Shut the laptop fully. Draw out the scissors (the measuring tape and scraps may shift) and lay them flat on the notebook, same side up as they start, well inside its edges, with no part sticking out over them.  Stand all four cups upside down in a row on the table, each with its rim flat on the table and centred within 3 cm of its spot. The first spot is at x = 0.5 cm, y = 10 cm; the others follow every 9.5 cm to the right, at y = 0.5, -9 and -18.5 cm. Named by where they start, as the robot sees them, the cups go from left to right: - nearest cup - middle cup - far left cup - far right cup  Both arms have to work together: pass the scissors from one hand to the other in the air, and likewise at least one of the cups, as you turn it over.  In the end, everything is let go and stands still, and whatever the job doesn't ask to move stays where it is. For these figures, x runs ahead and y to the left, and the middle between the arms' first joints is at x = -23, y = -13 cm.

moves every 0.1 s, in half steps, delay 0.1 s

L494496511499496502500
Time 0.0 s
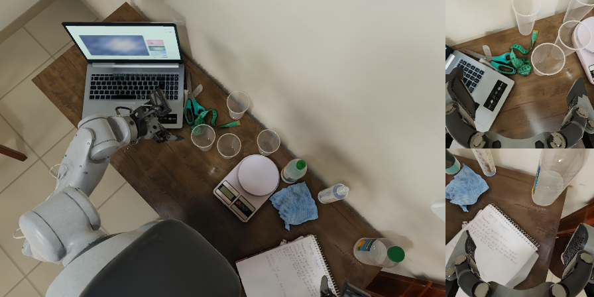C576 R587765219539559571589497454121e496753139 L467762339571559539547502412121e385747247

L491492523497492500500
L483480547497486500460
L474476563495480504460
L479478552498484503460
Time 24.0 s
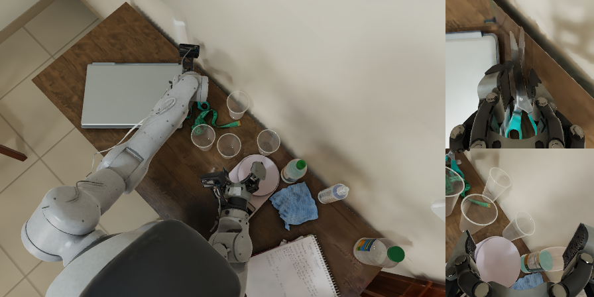C576 R516759306515521597579438501121e498761167 L473806394495583556600509497018e431745294

R488498533503494492500 L501450513528502493490
R489496529502494494500 L501446508523502492490
R495498516 L501462506514500495490
R495496514 L500466503507500498490
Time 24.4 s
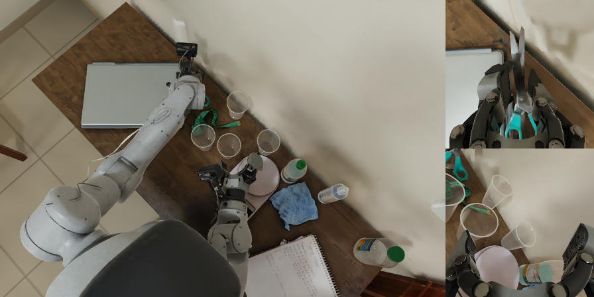C576 R514759312512519597576435503121e500761172 L473797397498572569600505497018e427749289

R494500511501498498500 L502462504504502498490
R494498511 L501458506507502498490
R497500508 L501464506506500499490
R496498505 L500478503
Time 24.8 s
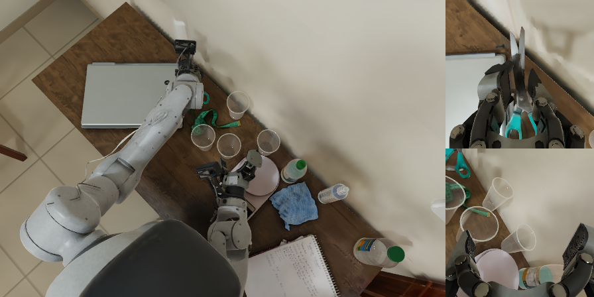C576 R513759314511519598575434504121e500761174 L473792397500571571600504497018e425749288

R496498505501500498500 L502480504
R498498506 L504476505
R498498506501498498500 L504474505
R498498506 L504476505
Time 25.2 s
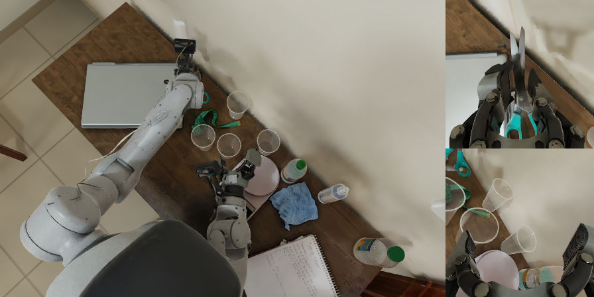C576 R513759315511518598575434504121e500761174 L473790396499571571600504497018e425749289

R498498503 L502476507
R498500503 L504478505
R498498503 L504480505
L502484504
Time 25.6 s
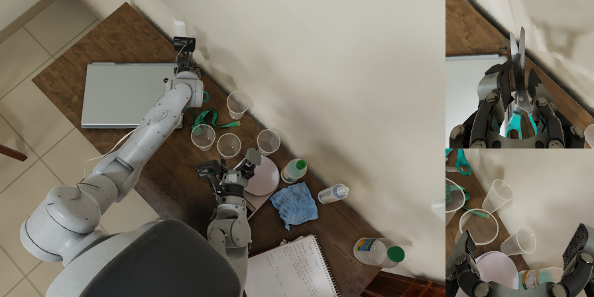C576 R512759315511518598575434504121e501761175 L473787397499571571600504497018e425749289

L501486506
L502488504e506502495
L502488504e506502495
L505490504
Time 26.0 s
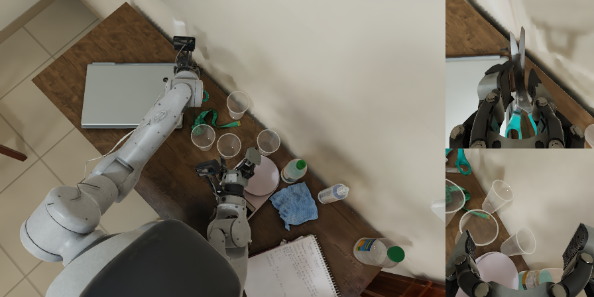C576 R512759315511518598575434504121e501761175 L472786397499570571600505497018e425749289

L504490505
L502492504
L502496501
hold
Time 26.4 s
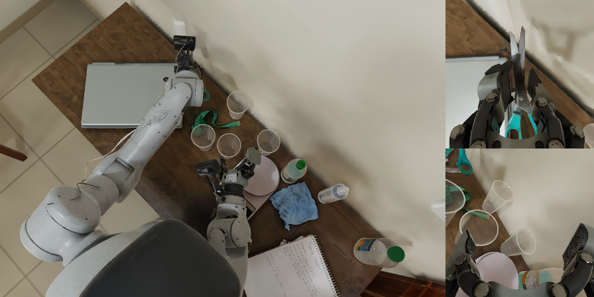C576 R512758315511518598575434504121e501761175 L473786397499570571600504497018e425749289

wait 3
L502488494499500494490
L503476490499500492490
L505452476495500484490
L508436466492500477490
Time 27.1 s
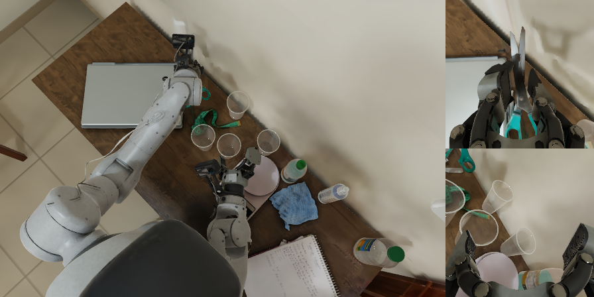C576 R512758315511518598575434504121e501761175 L474781396503571571600499497018e425749288

L512424459493498470490
L518428451492498467490
L530448445493500470490
L537466443492500474490
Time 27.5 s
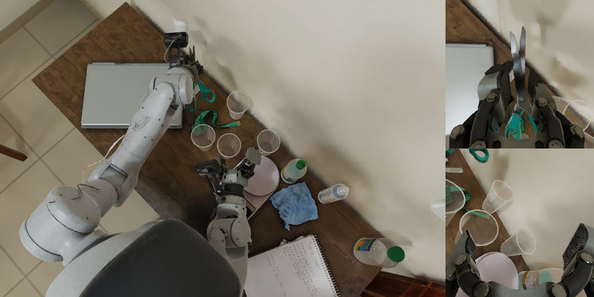C576 R512758315511518598575434504121e501761175 L478767387517572567598478498018e424750285

L523488462493500485490
L526494465493500485490e525510466
L534496453493498480490e533512455
L544494443492500477490
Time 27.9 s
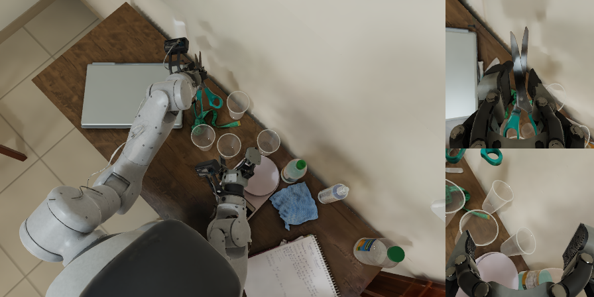C576 R512758315511518598575434504121e501761175 L484763378527572564594465500017e427752280

L539494447493500480490
L537494453493500482490
L536494454493500482490e536504452
L534496458495500484490e537502450
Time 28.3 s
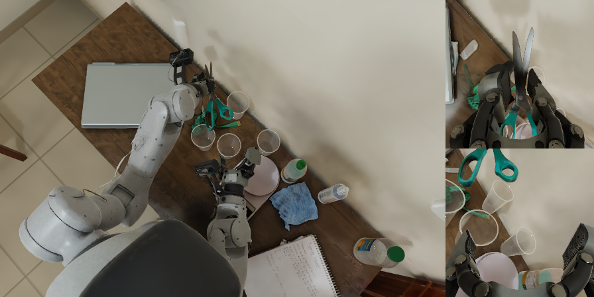C576 R512758315511518598575434504121e501761175 L493761368537570561588452502017e431754272

L530496460495500484490
L525498466495500486490
L523498469496500489490
L515500479496500495490
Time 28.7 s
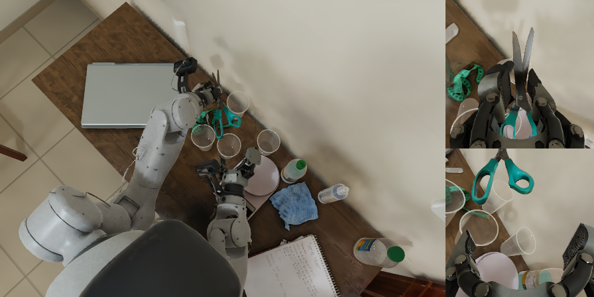C576 R512758315511518598575434504121e501761175 L498760362544568559583444503017e436754264

L513500482496500495490
L513500482498500493490
L513500482498500493490
L511502486
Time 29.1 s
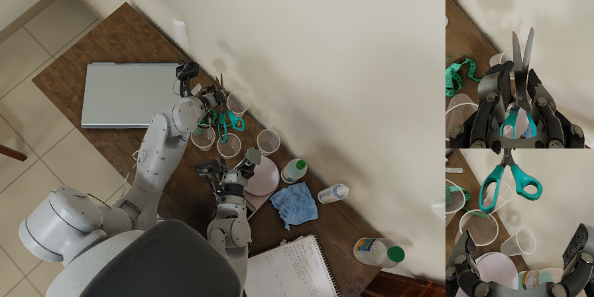C576 R512758315511518598575434504121e501761175 L501759359547567558580440505017e437754261

L509502487498502496490
L509502487
L506502489
L506502492497500498490
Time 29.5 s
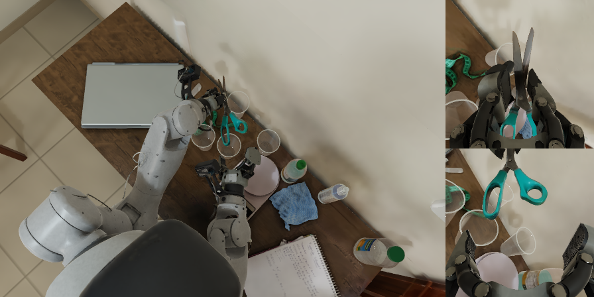C576 R512758315511518598575434504121e501761175 L503759356549566557579438505017e438754259

L507502490
L506502492
L505500494500500497490
L504500495
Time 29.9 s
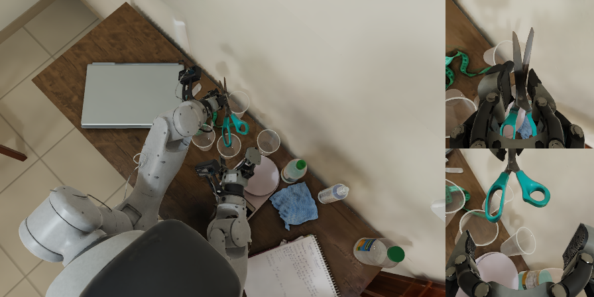C576 R512758315511518598575434504121e501761175 L504759356549566557578437505017e438754259

L501504496e490502503
L500504497e489502504
hold
hold
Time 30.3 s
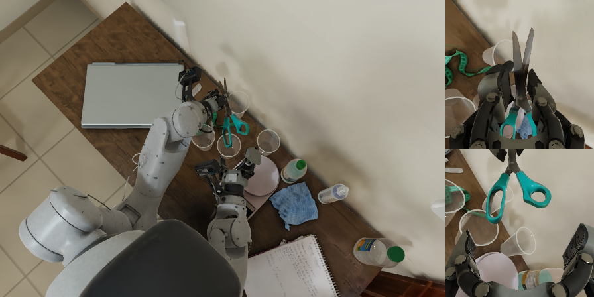C576 R512758315511518598575434504121e501761175 L504759355550566557577437506017e438754258

hold
R498500509
R498500516
R496498532501498498500
R494498545
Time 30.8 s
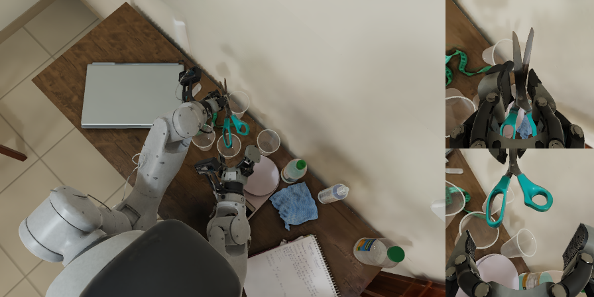C576 R512759318510518598574433504121e501761178 L504759355550566557577437506017e437754258

R494496548503498500500
R494494542
R495496534503498500500
R495496526
